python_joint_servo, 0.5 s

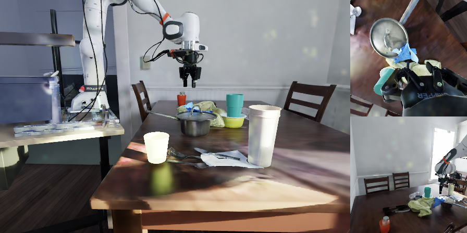R joints -7 10 -29 -128 8 136 -56, 438 -319 210, 0 0 -100, -26 97 0, 60. Camera -67 -1242 296, 41 88 -23, 91 -42 0
arm.servo_j([-0.122, 0.176, -0.511, -2.227, 0.148, 2.379, -0.974])
arm.gripper.move(0.060)

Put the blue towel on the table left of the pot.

arm.servo_j([-0.096, 0.175, -0.491, -2.368, 0.081, 2.650, -1.066])
arm.gripper.move(0.054)
